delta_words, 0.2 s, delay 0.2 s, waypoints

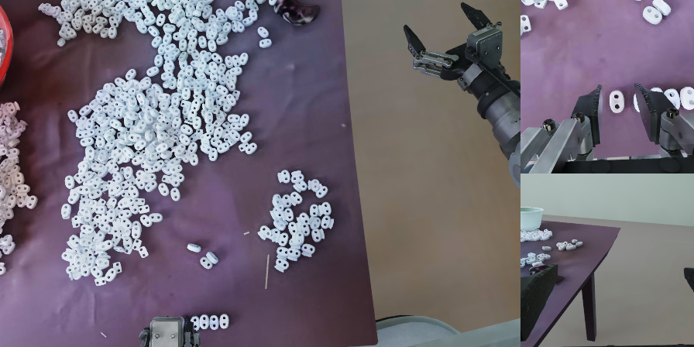R 271 809 484, -39 24 89, 92 -1 40, 100. L -129 927 18, -3 86 51, 100 0 6, 27. Camera 965, 0 96 27, 100 0 0

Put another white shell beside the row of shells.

L right 13 up 9 away 71 tipnear 5 cw 2 open 2
